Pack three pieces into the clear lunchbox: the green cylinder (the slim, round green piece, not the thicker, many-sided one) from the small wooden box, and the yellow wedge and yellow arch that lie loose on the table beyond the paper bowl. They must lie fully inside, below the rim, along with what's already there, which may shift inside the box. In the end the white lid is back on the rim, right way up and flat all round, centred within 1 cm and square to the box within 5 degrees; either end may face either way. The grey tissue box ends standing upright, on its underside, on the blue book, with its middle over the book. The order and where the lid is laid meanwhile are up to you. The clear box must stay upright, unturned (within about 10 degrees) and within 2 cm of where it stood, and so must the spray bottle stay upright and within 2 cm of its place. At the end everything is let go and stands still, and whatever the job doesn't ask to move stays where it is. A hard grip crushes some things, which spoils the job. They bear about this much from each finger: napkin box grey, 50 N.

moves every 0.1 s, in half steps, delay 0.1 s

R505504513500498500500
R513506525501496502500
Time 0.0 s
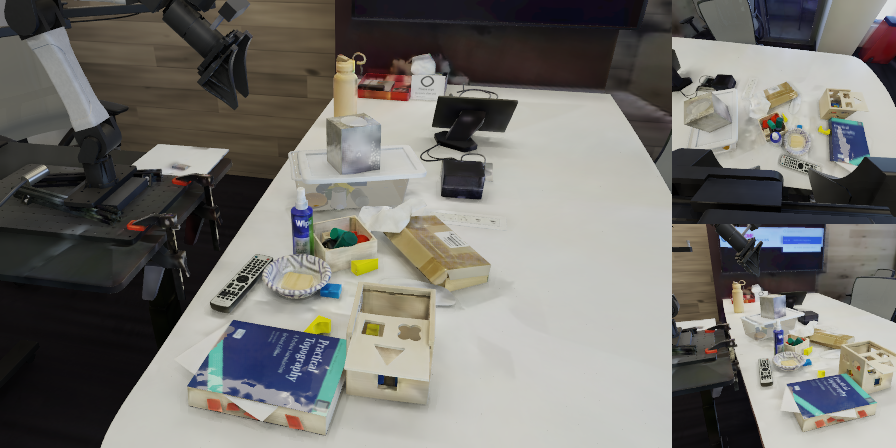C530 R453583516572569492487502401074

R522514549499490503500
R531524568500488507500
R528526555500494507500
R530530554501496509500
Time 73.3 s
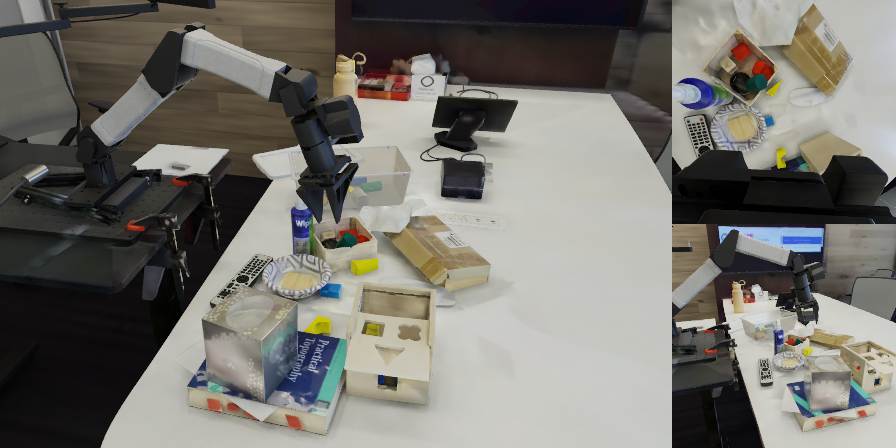C530 R496632479530595501583474451041

R473572428489494513500
R470582422489494513500
R469578437492496514500
R462592444496498516506
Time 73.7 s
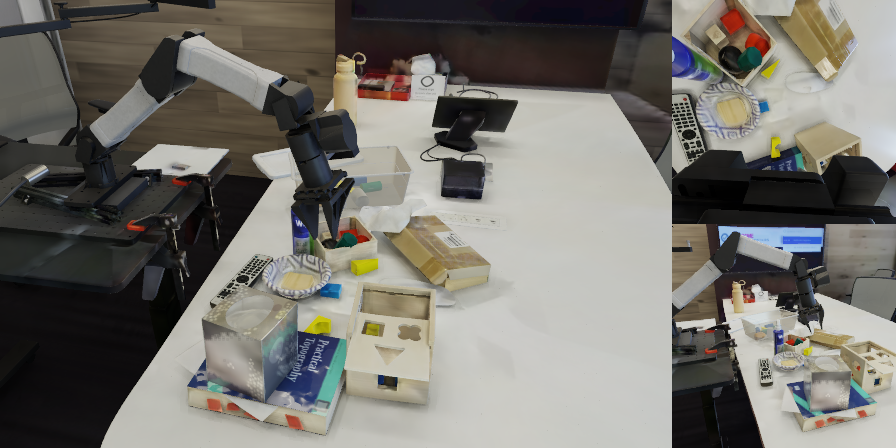C530 R495635470530595497584472454041

R465600453499498514506
R467604459500498516500
R462600464503500517500
R468588473502500515500
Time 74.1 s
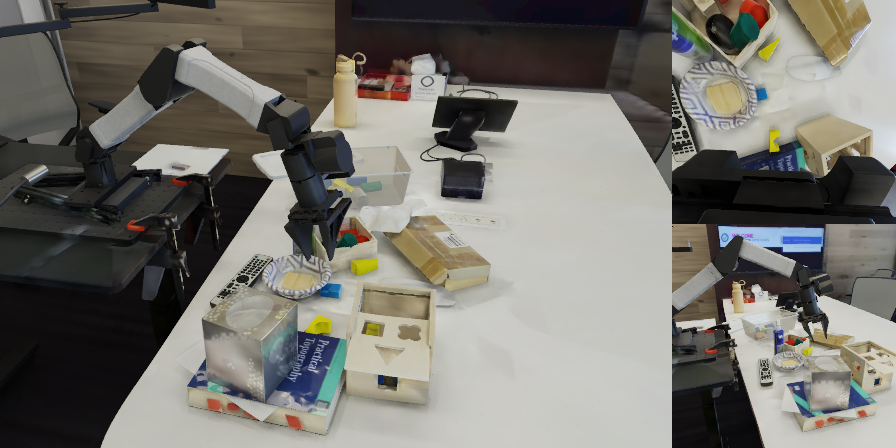C530 R492643461528596496586473456047

R474576476502500511500
R477570481502500511500
R473572486502502511500
R471574487503502512500
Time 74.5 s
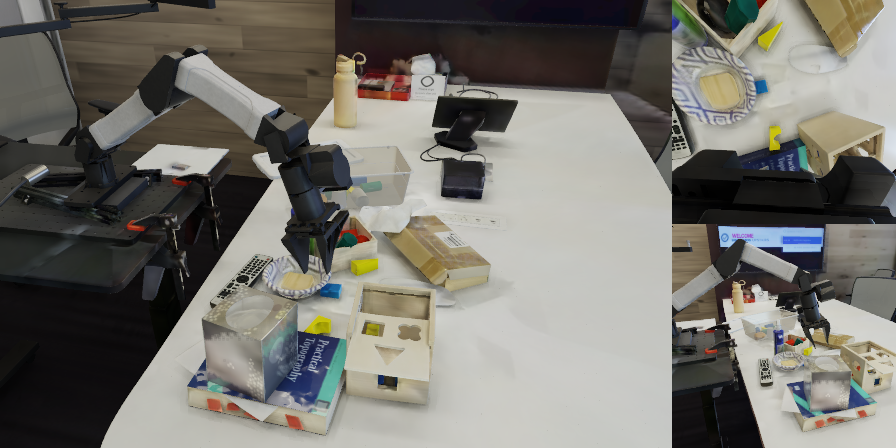C530 R492646458529596495586472456047

R471574487503502512500
R471574487504502514500
R471572487504502511500
R475566489504502511500
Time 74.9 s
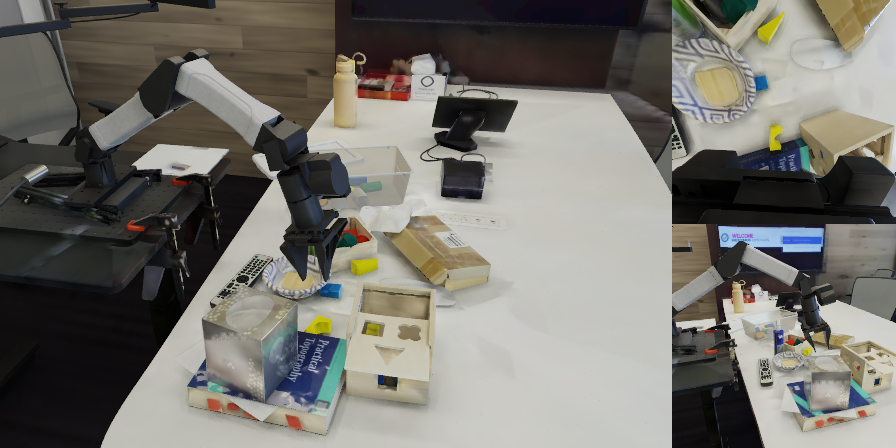C530 R491649457528596495586473456047

R479556492503502510500
R479552496503502510500
R481550500503502510500
R483550499503502510500
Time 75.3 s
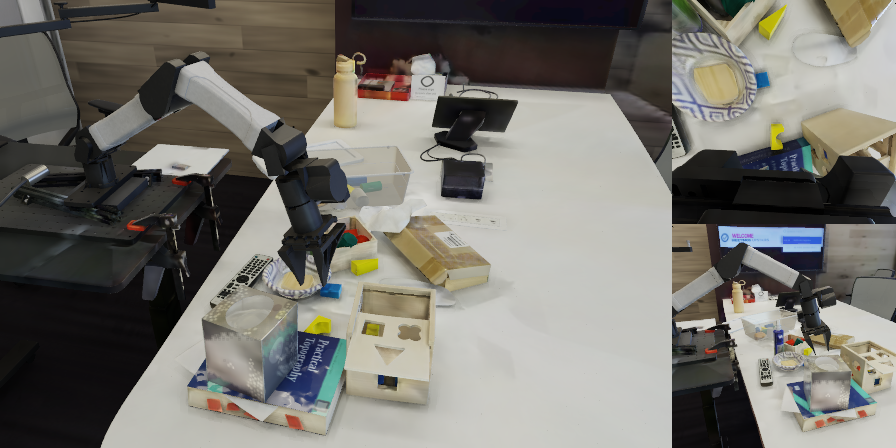C530 R490650456527596495586473456047

R483550499503502510500
R485542498502502508500
R491522496
R497502495
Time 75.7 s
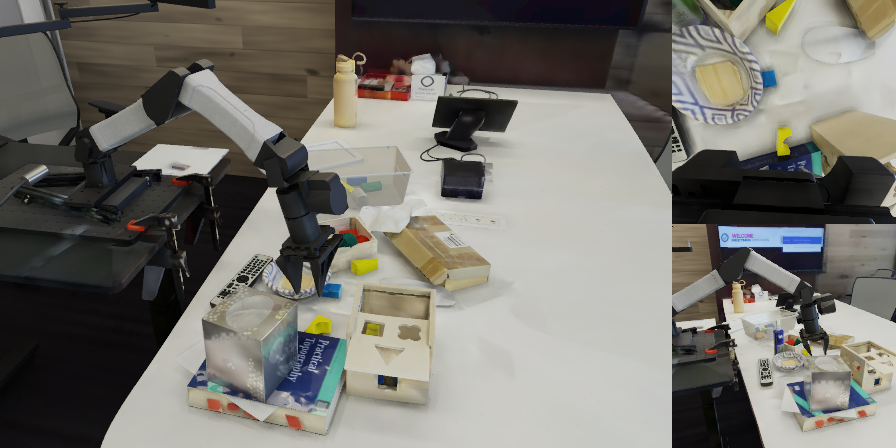C530 R488657456523597497587478455047

R500496496
R502496499
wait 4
R504518495
R508540493500504500500
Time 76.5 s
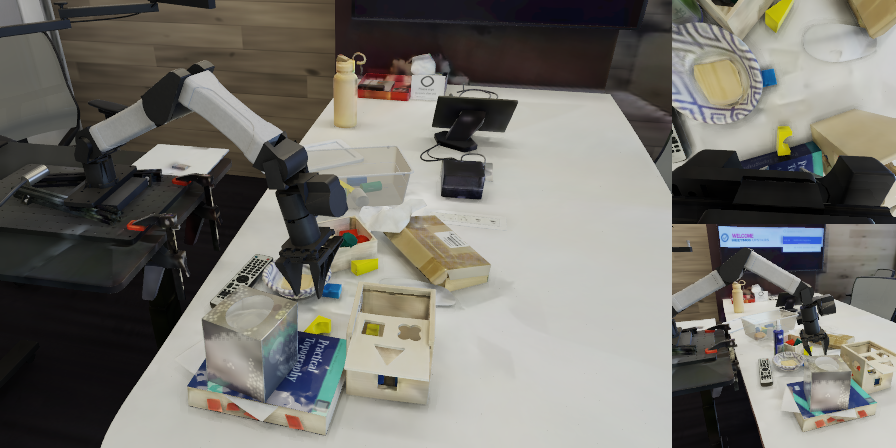C530 R488657456524597497586477455047

R508564490
R506576490501506502500
R504562491501508502500
R507544489500508500500
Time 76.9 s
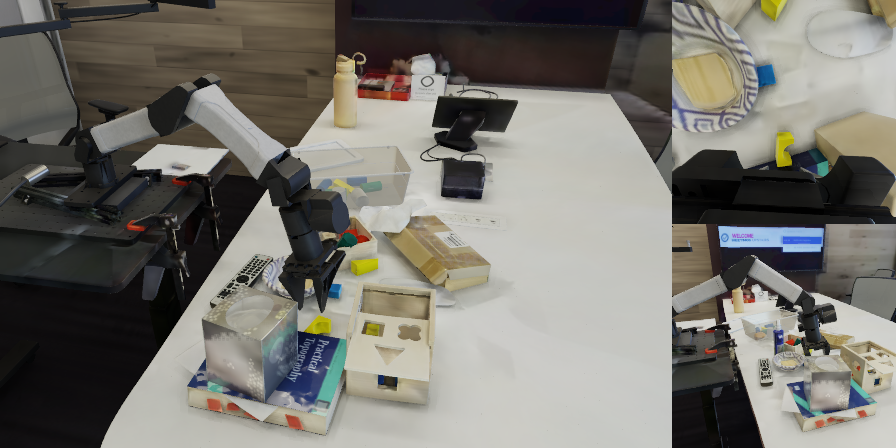C530 R488668455522597497587479455047

R512528486498508497500
R513516487498506497500
R507518491499506498500
R505522492
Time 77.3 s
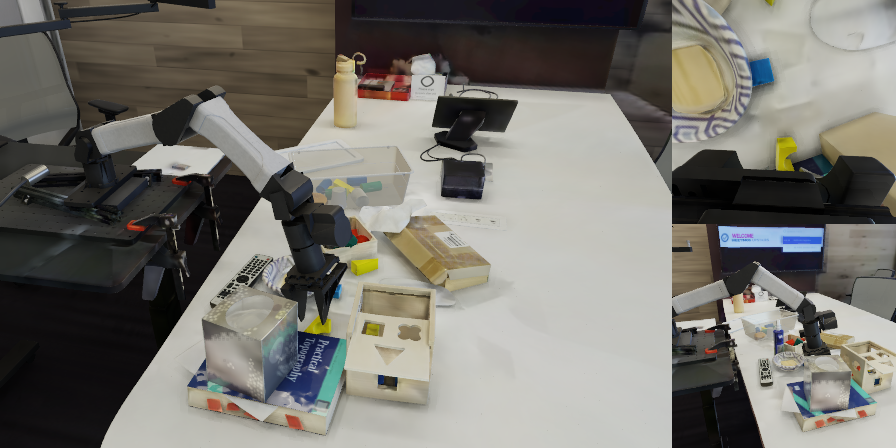C530 R489672454523597496586478454047

R503524493
R501518495
R501516495
R503516493
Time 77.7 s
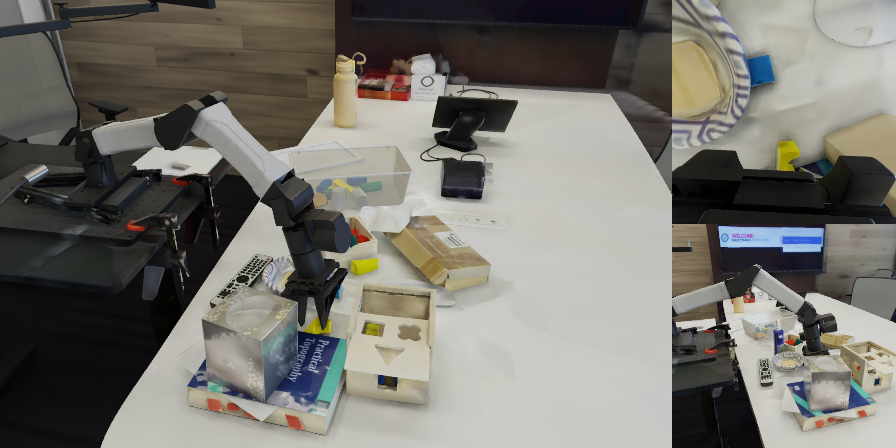C530 R489674454523597496586478453047

R501520495
R500524496
R500516496
R503508493
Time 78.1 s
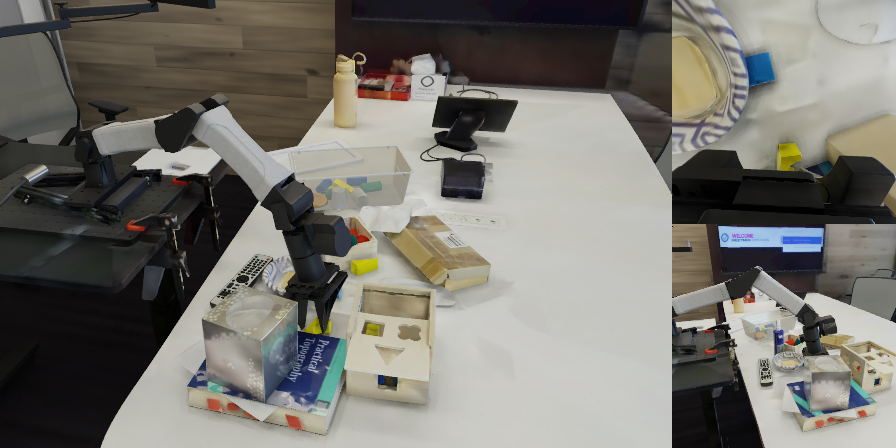C530 R489677454523597496586478453047

R505502492
R505502492
R503504493
R504504495
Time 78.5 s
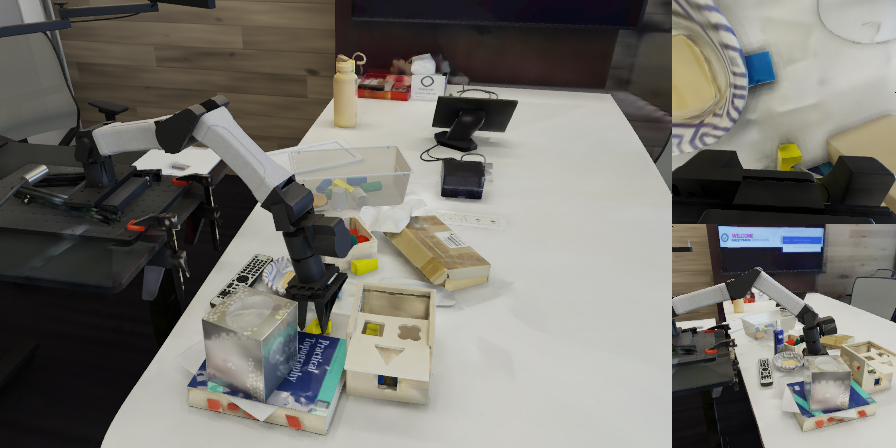C530 R490677454523597496586478453047

R502504496
hold
hold
hold
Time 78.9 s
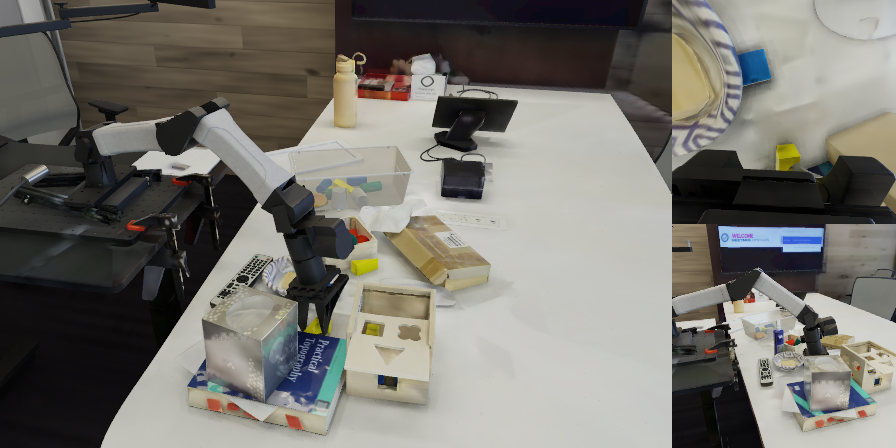C530 R490678453523597496585477452047

hold
hold
R498500501500500500460
R498500501500500500460
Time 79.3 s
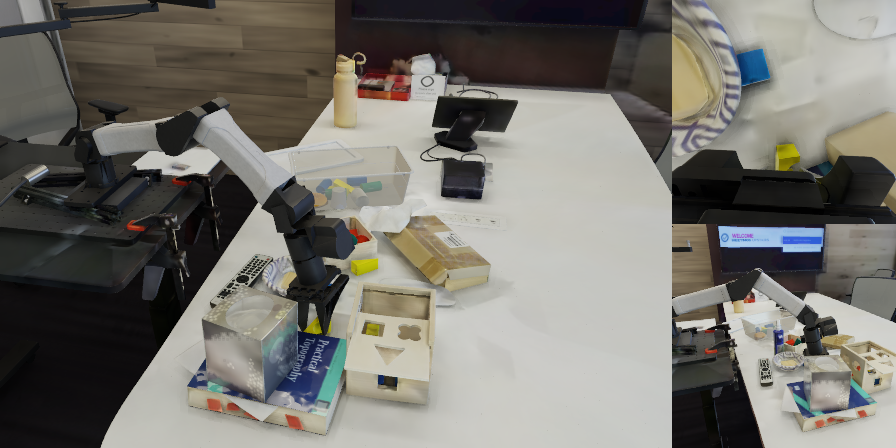C530 R490678453524597496585477452039

R498500501500500500469
R497502502501500502488
R497502502501500502488
R497500502501500502488
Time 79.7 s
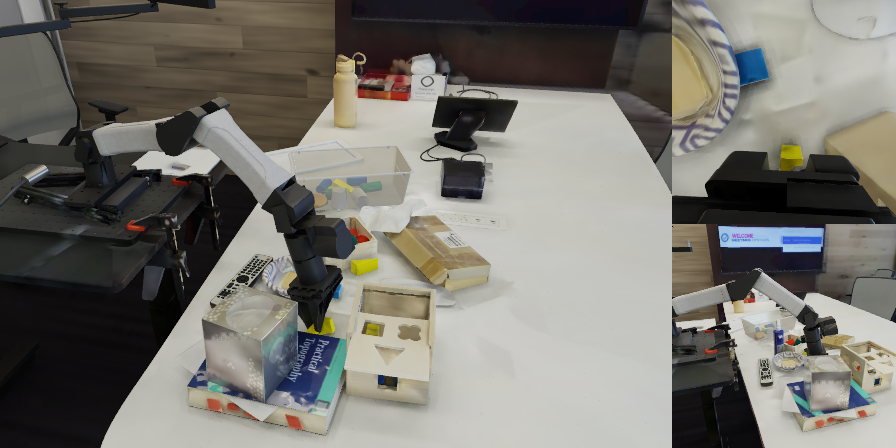C530 R490677453524597495584477452013

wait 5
R505476497498500497490
R512454493496500493490
R518422494497498490490
R524390493495498487490
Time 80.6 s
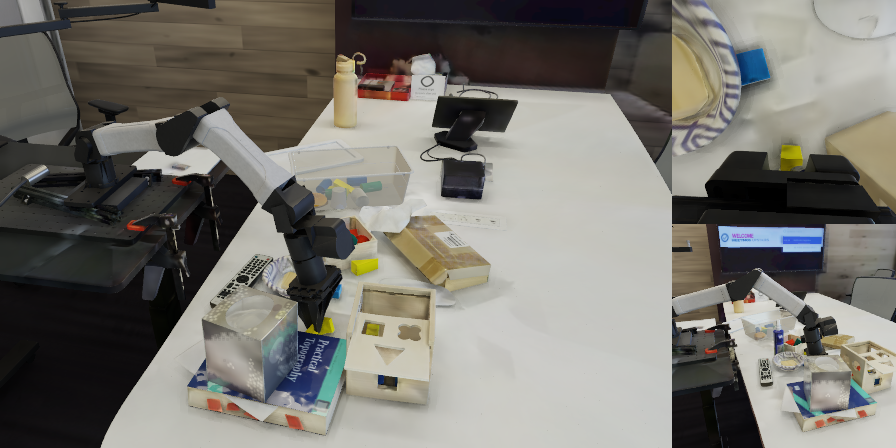C530 R490677453523597496585478452013

R526350505494492485490
R532362502493492484490
R530350515495488484490
R528352539497482488490
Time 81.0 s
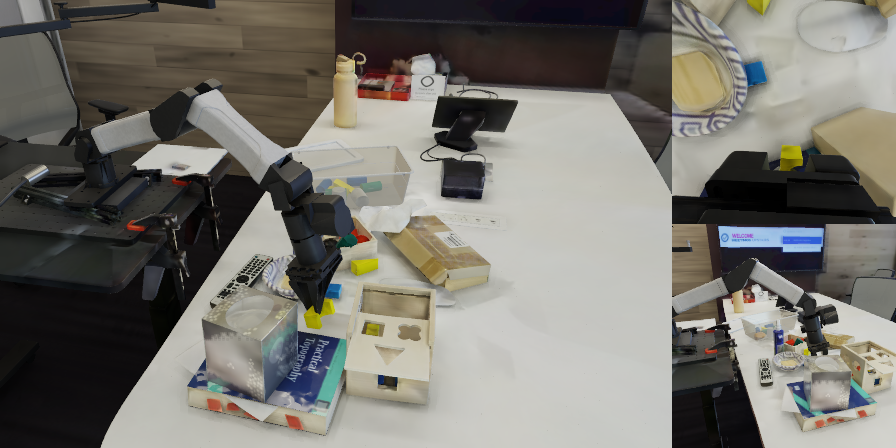C530 R491664453526596495584475452013

R525348562500478488490
R537364578499476487490
R547386595500474484490
R544410604501476486490
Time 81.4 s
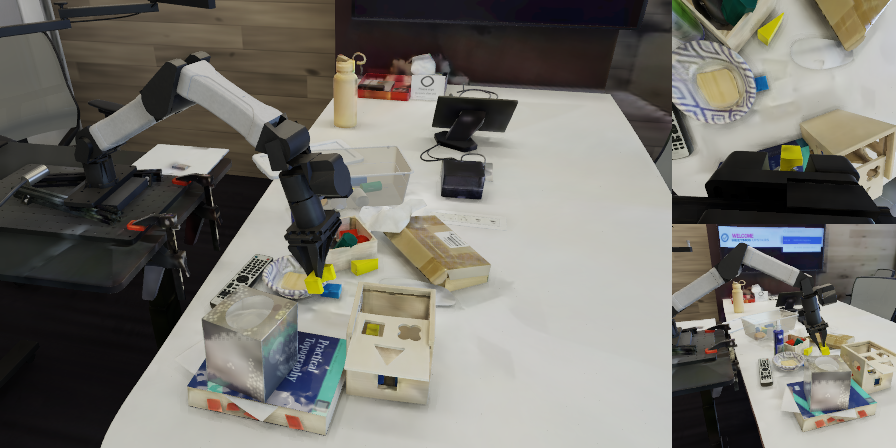C530 R492647458528596496586473457013

R527440581504480491490
R526450580502484492490
R527452584502484492490
R530448594503484489490
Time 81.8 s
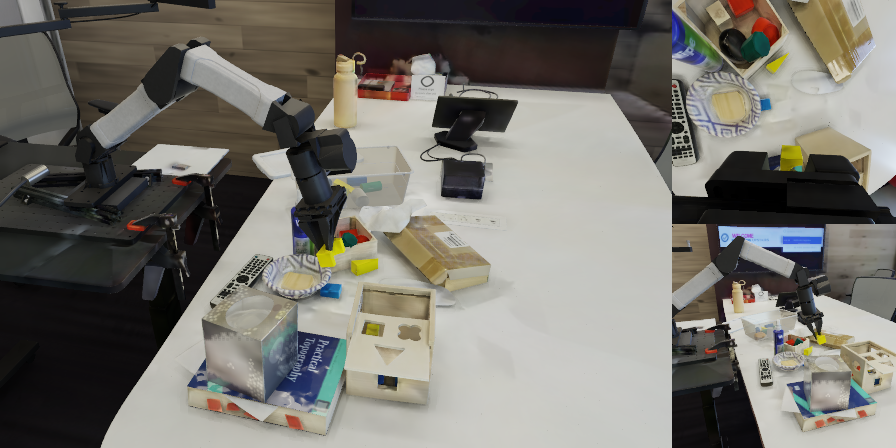C530 R496642470529596499589473464013

R530446582502488487490
R534444585501488486490
R533446587501488486490
R534448596502488487490
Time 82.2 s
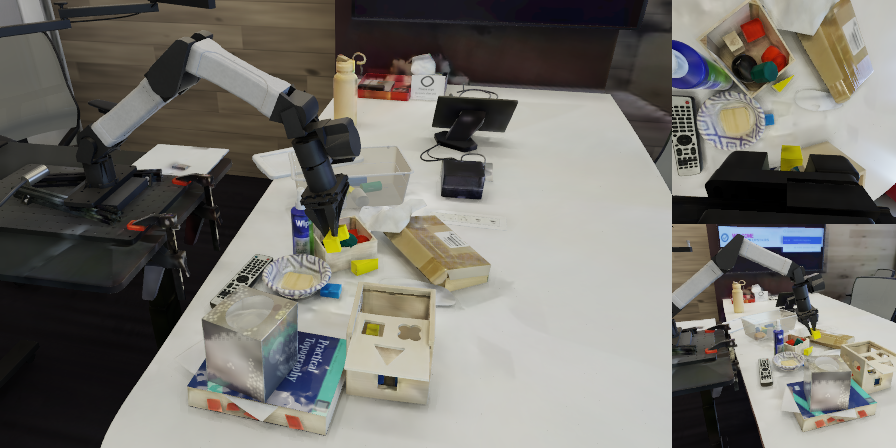C530 R499641482529596502591473469013

R529450580502490487490
R530448582502490487490
R528446583502490487490
R532444593502488485490
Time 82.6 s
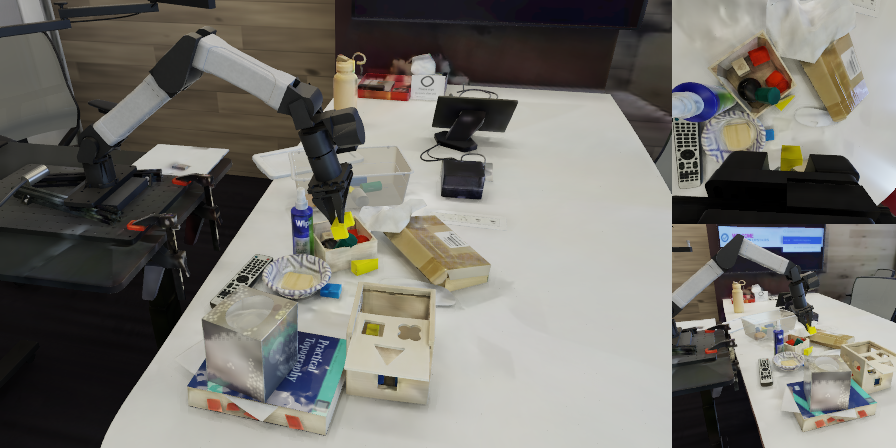C530 R502641493530595504592472473013

R528444579501490486490
R528444583501490486490
R525446585502490487490
R527446596502488485490
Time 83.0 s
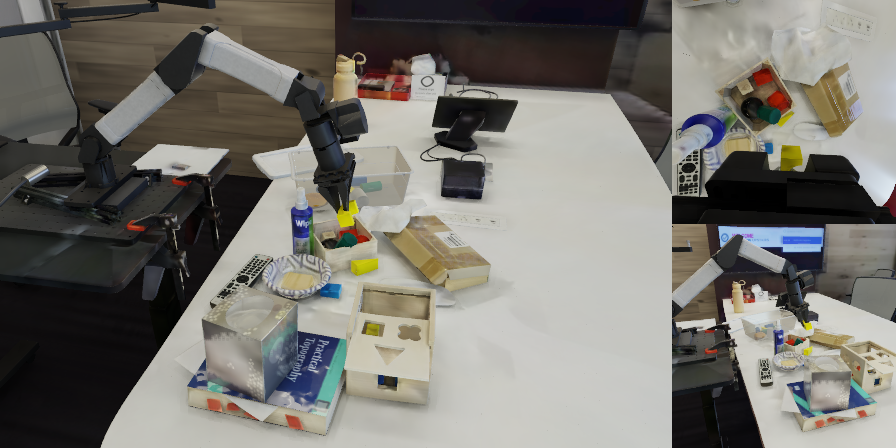C530 R505640506531595507593472477013

R524446579502490485490
R521446583502490485490
R516446586502490487490
R515448596503490486490
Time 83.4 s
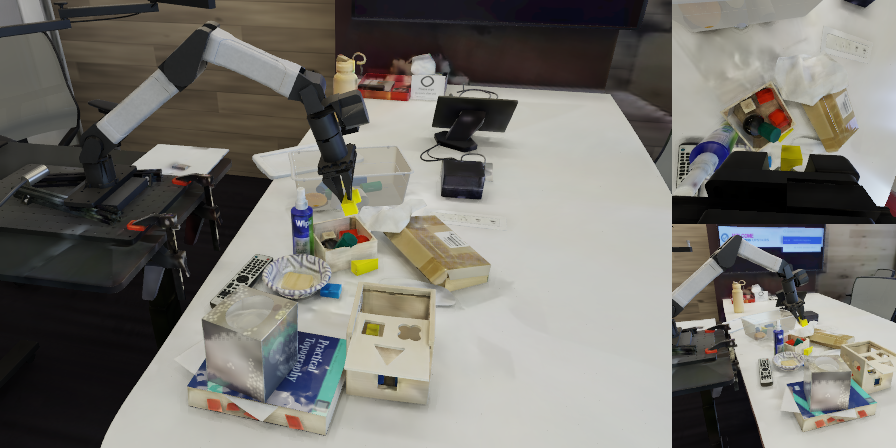C530 R507640517532594509594470482013

R514448582502490487490
R511448584502490485490
R507450586502490485490
R502450594502490487490
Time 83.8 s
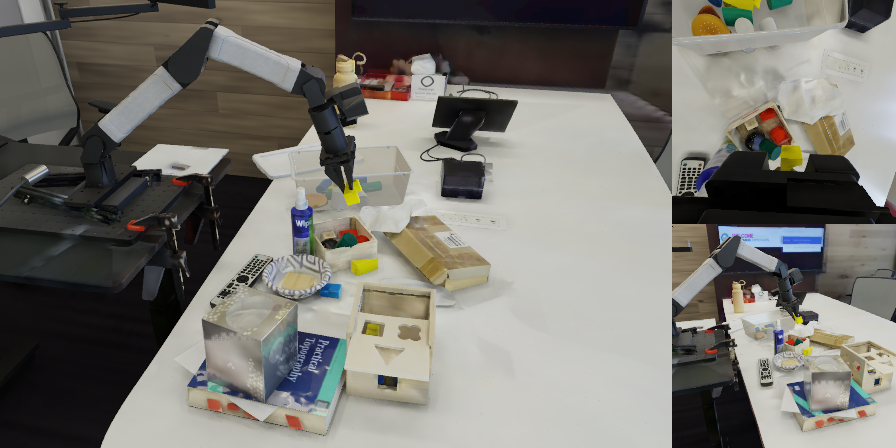C530 R508639529533594512594469486013

R500452579503490489490
R498454583502490487490
R496456584502490487490
R492456593502490487490
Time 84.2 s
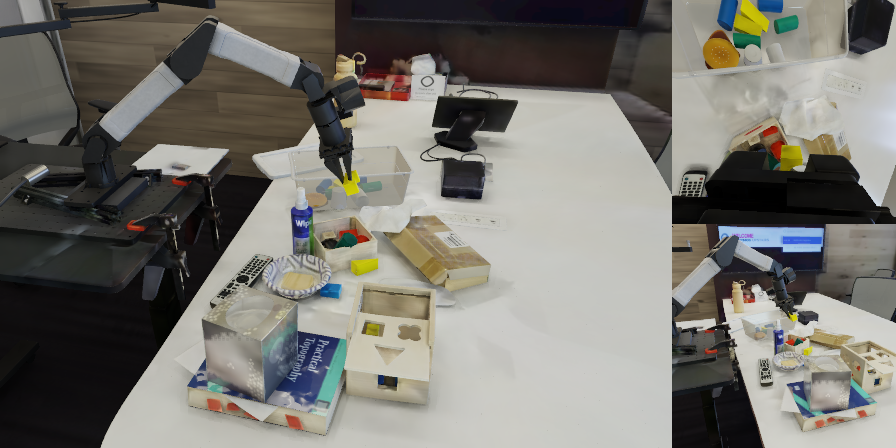C530 R507639540533593514594468490013

R494456580503492489490
R492456584505490488490
R492456584503490486490
R490456592503490486490
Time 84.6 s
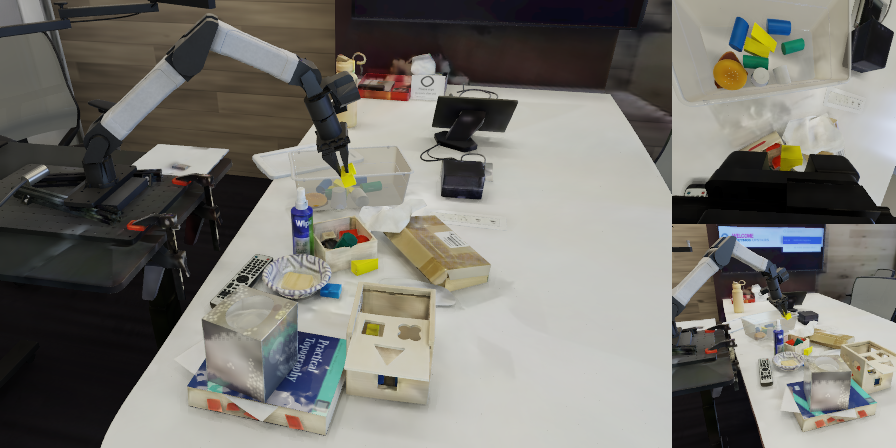C530 R506640552533593516594467494013

R490456578503492489490
R491456582505490488490
R492458584505492488490
R492460593503490486490
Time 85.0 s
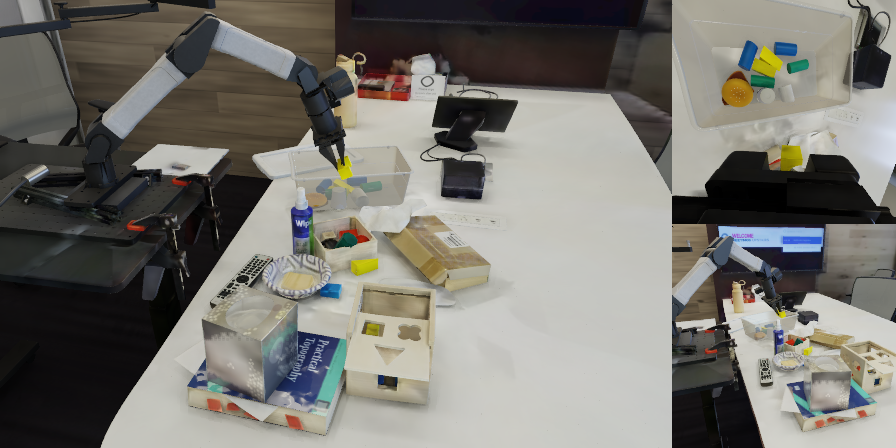C530 R504640563534592518594466499013

R494460580505492488490
R496462584505490488490
R498466587505490488490
R502468597506490487490
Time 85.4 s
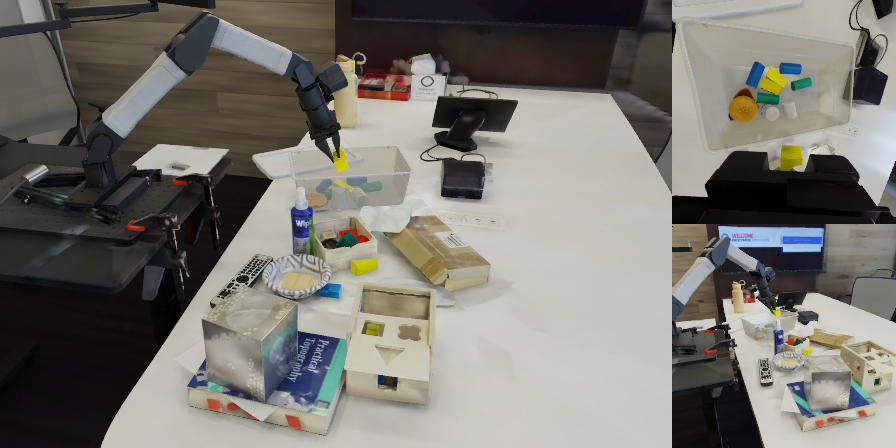C530 R501639574534592520593465503013

R501474583506492490490
R496492586505490492490
R494506587501490495490
R492510596501490495490
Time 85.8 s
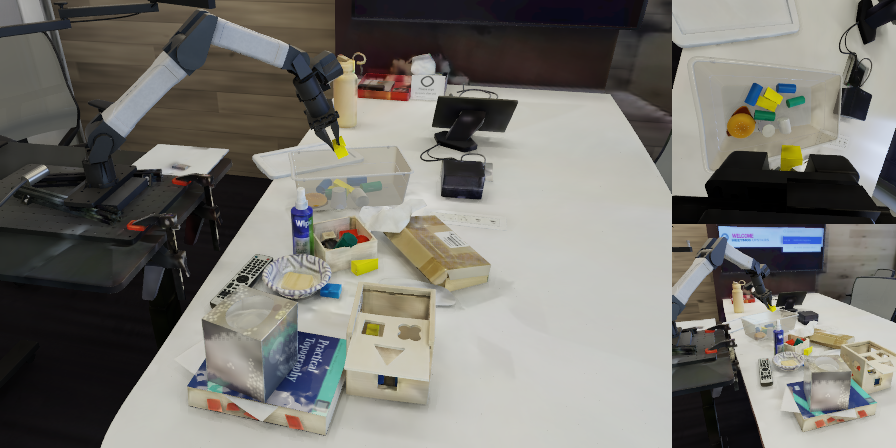C530 R501637586537590524592460506013

R490504578501492495490
R492520572502492496490
R501536564502494496490
R505536551501494495490
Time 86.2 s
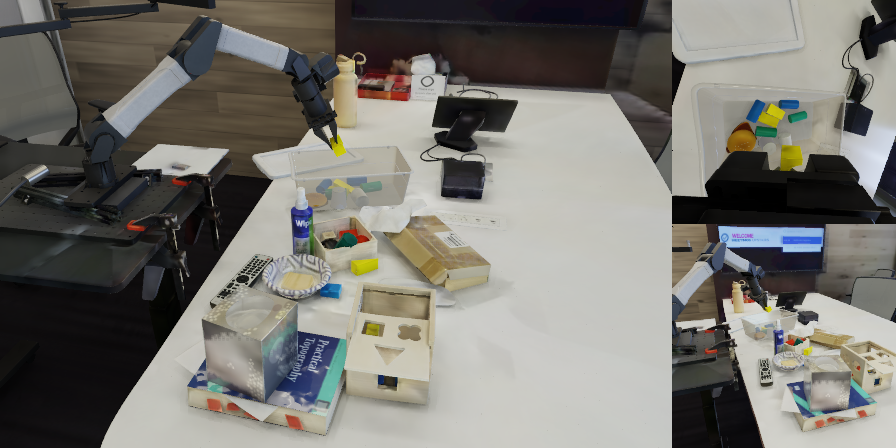C530 R500640597537589526591460510013

R503554540502496496490
R506560534502496496490
R504550526
R502554522
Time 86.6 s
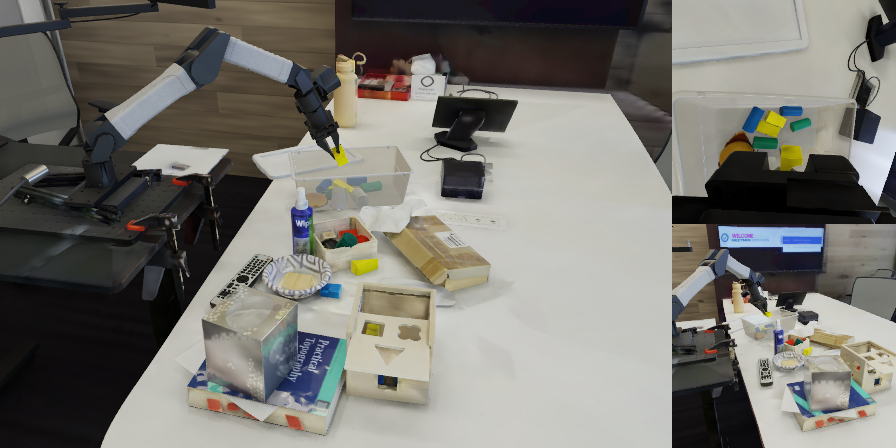C530 R501650601537589526591459511013

R504546523502496496490
R507534524503496493490
R503528521502496496490
R501526518
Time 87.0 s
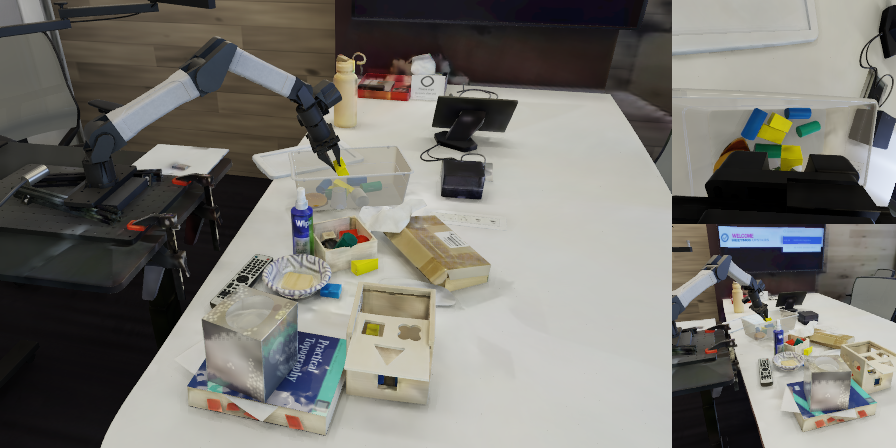C530 R502659601537589526591459511013

R501516518
R504514519
R508508521503496493490
R509506523503496493490
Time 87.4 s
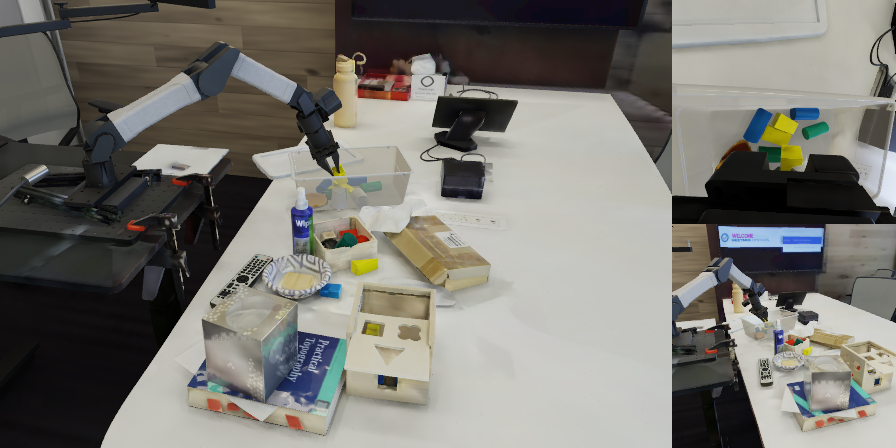C530 R501663601536590525591460511013

R506504522501496495490
R505506520502496496490
R507506519501496495490
R507506519501496495490
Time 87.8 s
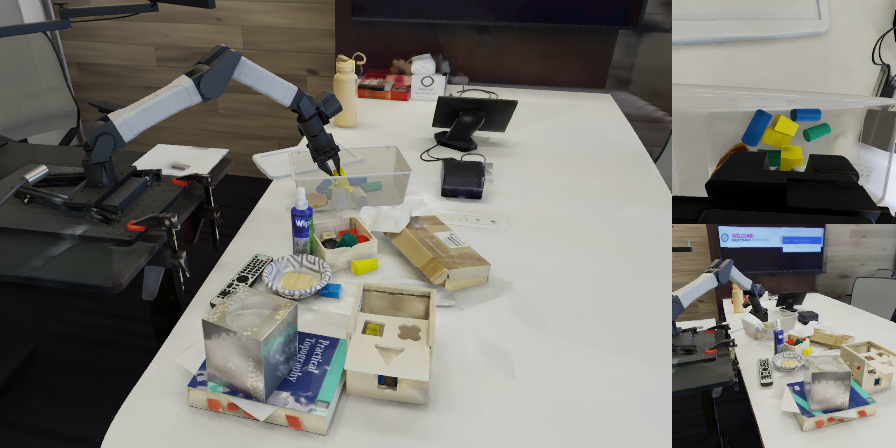C530 R502666601536590526591460511013

R507506519503496493490
R507500519503496493490
R504496519501496495490
R500498516
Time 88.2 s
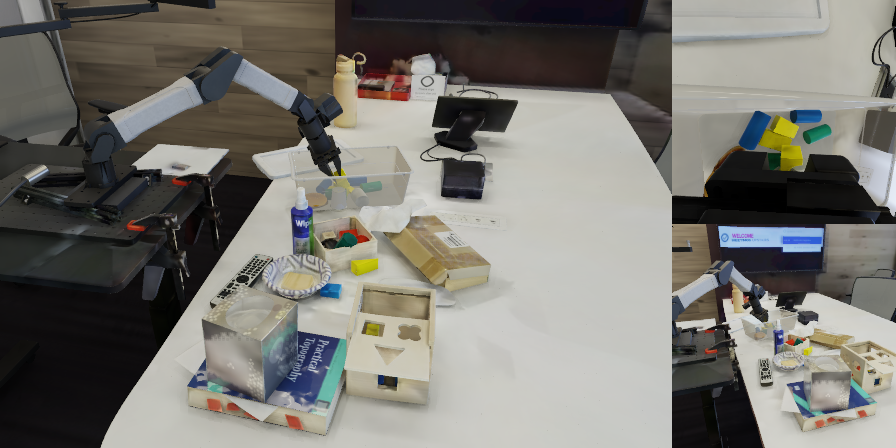C530 R502667601537589526591459511013

R500498516
R500498516
R500498516
R500498516
R499496514
R500496512
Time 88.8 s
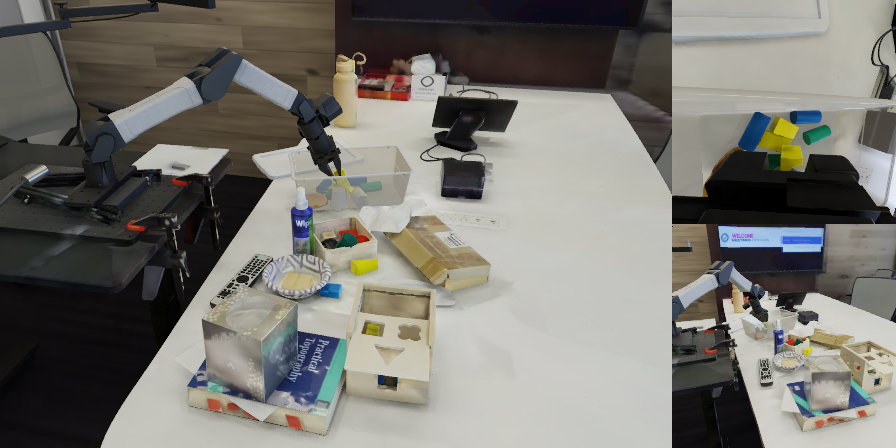C530 R502667602538589526590458511013

R502496508
R504496502
hold
hold
